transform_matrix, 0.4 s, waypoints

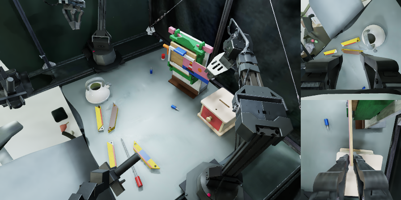R 231 -150 232, 0 29 -96, 99 13 4, 4. L -151 293 366, -34 -35 -88, 58 66 -48, 30. Camera -311 -529 794, 35 55 -76, 84 -55 -1
right matrix: -0.132 0.991 0.003 0.231 0.949 0.126 0.288 -0.150 0.285 0.041 -0.958 0.232; gripper: 0.004
left matrix: -0.744 0.578 -0.335 -0.151 0.668 0.658 -0.348 0.293 0.019 -0.482 -0.876 0.366; gripper: 0.030

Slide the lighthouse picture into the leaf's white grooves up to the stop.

right matrix: -0.133 0.991 0.005 0.227 0.949 0.126 0.289 -0.134 0.285 0.043 -0.957 0.234; gripper: 0.000
left matrix: -0.743 0.580 -0.334 -0.151 0.669 0.657 -0.347 0.293 0.018 -0.481 -0.876 0.366
